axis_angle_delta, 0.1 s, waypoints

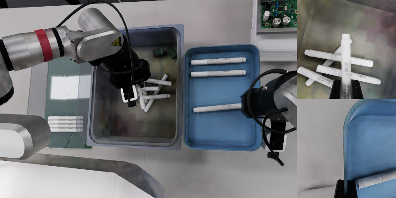R 220 -271 154, -1 23 -97, -4 97 23, 2. L 286 70 74, -34 -11 -94, -31 95 0, 13. Camera 134 -186 856, 13 26 -96, 7 -96 -26

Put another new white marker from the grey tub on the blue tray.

right position: 0.0 0.0 0.0; rotation: 0.16 -0.97 0.17 0.2; gripper: 0.0
left position: -0.4 -0.8 3.3; gripper: 0.6
